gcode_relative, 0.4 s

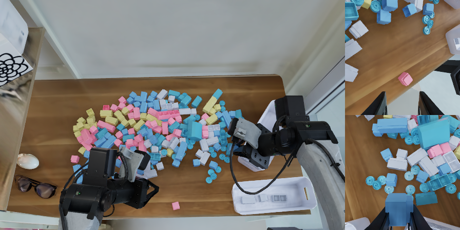R 257 -151 137, 16 55 -82, 91 -40 -9, 18. L 174 98 123, 14 -61 -78, -38 -76 53, 31. Camera 58 39 865, 40 -2 -92, -7 -100 -1

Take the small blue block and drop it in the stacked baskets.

T1 G91 G1 X24.1 Y-45.5 Z4.9 A-7.5 B2.2 C-4.8 S4.4
T2 G91 G1 X-1.0 Y19.7 Z-8.3 A7.8 B-3.4 C-5.9 S31.6
